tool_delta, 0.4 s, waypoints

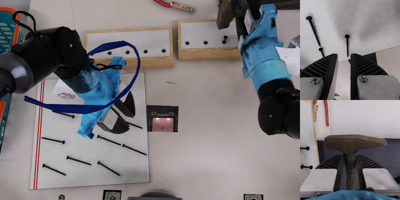R 139 562 405, -11 21 97, 4 -98 22, 20. L -99 664 226, 32 94 -14, 37 2 93, 18. Camera 708, -7 93 37, 100 7 0

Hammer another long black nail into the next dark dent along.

R500500500500500500480 L512504527498501501494
